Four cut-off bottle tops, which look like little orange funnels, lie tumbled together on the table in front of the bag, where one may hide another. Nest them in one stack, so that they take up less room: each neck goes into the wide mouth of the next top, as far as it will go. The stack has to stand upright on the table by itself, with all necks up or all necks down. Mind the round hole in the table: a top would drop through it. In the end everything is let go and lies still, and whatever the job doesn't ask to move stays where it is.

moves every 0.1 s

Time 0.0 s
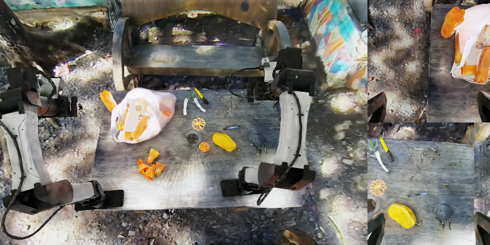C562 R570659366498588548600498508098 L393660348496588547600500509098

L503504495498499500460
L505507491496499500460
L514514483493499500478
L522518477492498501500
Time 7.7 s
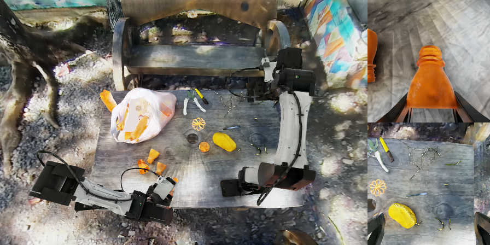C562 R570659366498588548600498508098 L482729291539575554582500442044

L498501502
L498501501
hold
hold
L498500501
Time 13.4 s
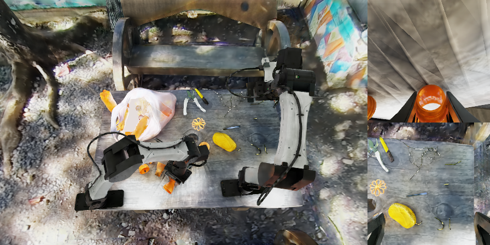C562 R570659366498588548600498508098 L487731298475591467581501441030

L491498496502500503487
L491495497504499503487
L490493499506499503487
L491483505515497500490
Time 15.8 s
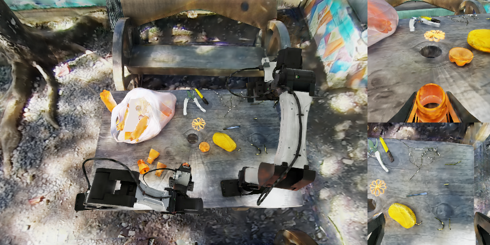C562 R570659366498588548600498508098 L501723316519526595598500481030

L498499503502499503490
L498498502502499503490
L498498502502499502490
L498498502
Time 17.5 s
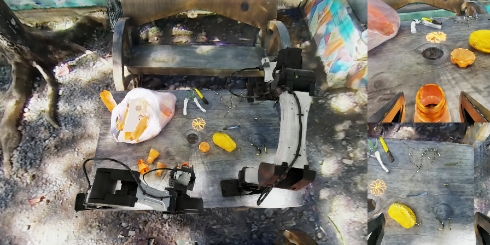C562 R570659366498588548600498508098 L500722316517525595598502482060

L502489494501501498500
L501487493501501496500
L502486493500500493500
L501480487498500490500
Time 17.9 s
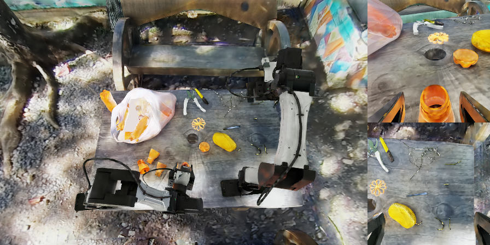C562 R570659366498588548600498508098 L499722317515524596598506483060

L501473480496501488500
L489468473493503490500
L476468469489504494500
L463476470482508498489
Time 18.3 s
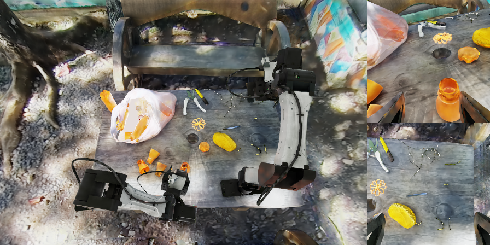C562 R570659366498588548600498508098 L492714310517529594597512479057

L456486472476511500489
L446500481474512503495
L443511487474512505500
L454525497481509505500
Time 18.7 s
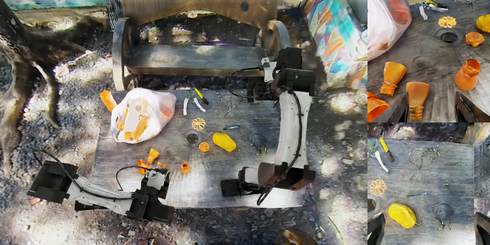C562 R570659366498588548600498508098 L476710306527548584595503468050

L467533503488506503500
L482531504493504503500
L488523503495502502500
L495512500496501501500
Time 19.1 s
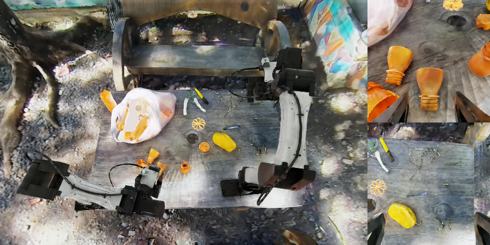C562 R570659366498588548600498508098 L470718307529553580594502465050

L496507499497501501500
L496506498
L496505498
L496505498
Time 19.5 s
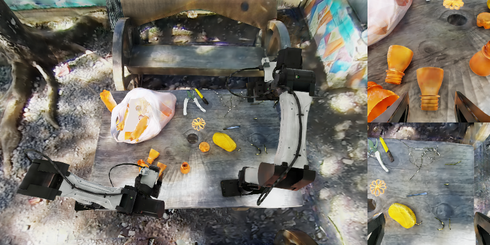C562 R570659366498588548600498508098 L470718307529554579594502465050

L496505498
L497504499
L498502499
hold
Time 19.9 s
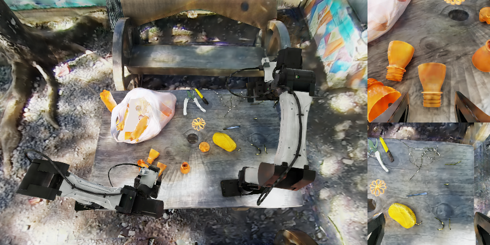C562 R570659366498588548600498508098 L469720307529555578593502464050

hold
hold
hold
hold
L500503503503501501500
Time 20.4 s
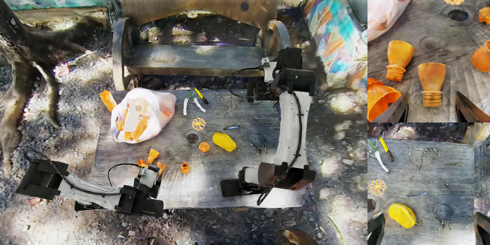C562 R570659366498588548600498508098 L469720307529555578593501464050

L499506505506501504500
L498516508507502505500
L499526511508503504500
L496532512506502506500
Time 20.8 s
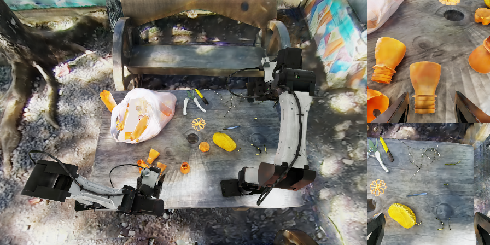C562 R570659366498588548600498508098 L472725308533552579592498462050

L492535511504501510500
L495521508502500506500
L499507504501500500500
L501500502
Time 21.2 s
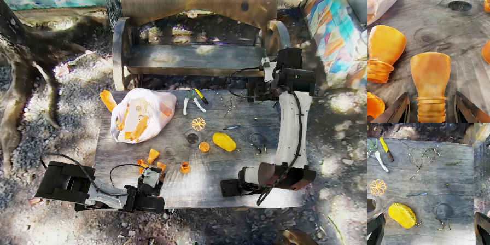C562 R570659366498588548600498508098 L471731310533551579592500462050

hold
L499501501
hold
hold
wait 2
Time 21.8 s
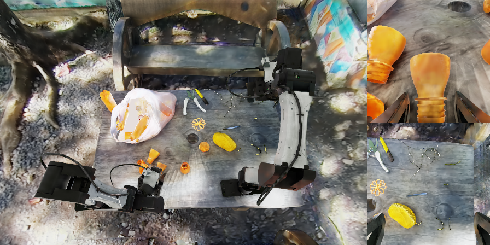C562 R570659366498588548600498508098 L471731310533551579592500462050

L499501501501500501467
L499500501501500501467
L505497500500499499484
L511493499499499497488
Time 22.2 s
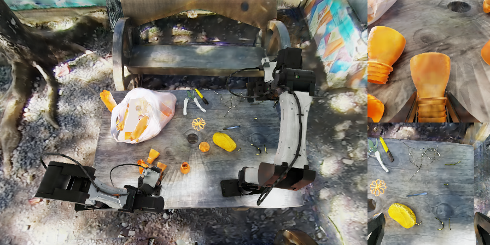C562 R570659366498588548600498508098 L471731310533551580592500462030

L512492498498499497488
L512492497496499496488
L511487495490499496490
L513482493483498495490
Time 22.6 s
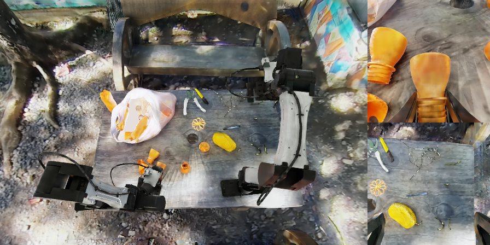C562 R570659366498588548600498508098 L471730310529555578593504462030

L521472490473495491490
L525470488466493490490
L528471488460491490490
L530474487458490492490
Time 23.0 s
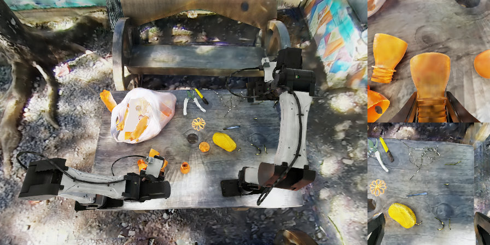C562 R570659366498588548600498508098 L474721311522576561596494473030

L532472487457490492490
L535470487457489492490
L536470488457489493490
L537470488458489492490
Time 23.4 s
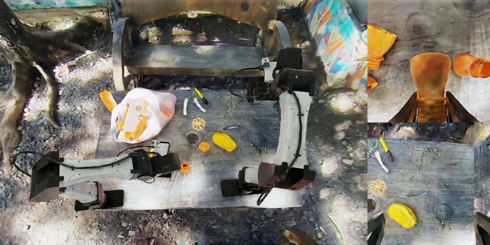C562 R570659366498588548600498508098 L481712311516594529599485492030

L538469489458488492490
L539468489458488492490
L539469490457488492490
L539469491457488492490
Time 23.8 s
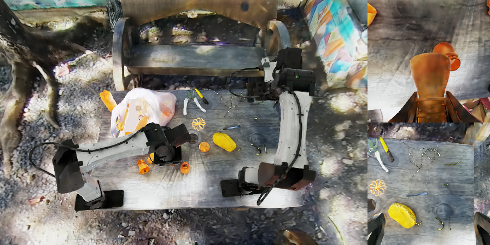C562 R570659366498588548600498508098 L489704313516598493598485513030

L537471491457487492490
L536472491457487492490
L531476493458487493490
L529480495459486493490
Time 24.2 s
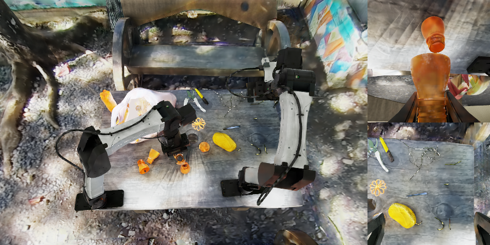C562 R570659366498588548600498508098 L496699314521588457595493532030

L521497498468488496490
L515512499477491499490
L510513497486494499490
L508508496491496498490
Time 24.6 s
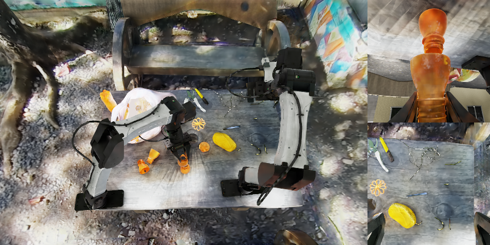C562 R570659366498588548600498508098 L499704316525578442592501540030

L506501495494497498490
L505499495494498499490
L505498495495498499490
L505499496495498499490
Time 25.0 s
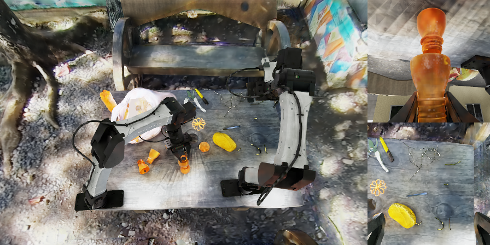C562 R570659366498588548600498508098 L499704315526577441592500540030

L505498496495498499490
L504498496495498499490
L504498497496498499490
L503498498
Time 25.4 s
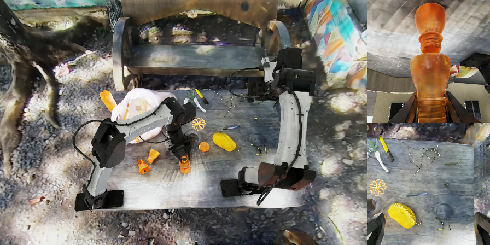C562 R570659366498588548600498508098 L500704315527575439591500541030

L502498499
hold
hold
hold
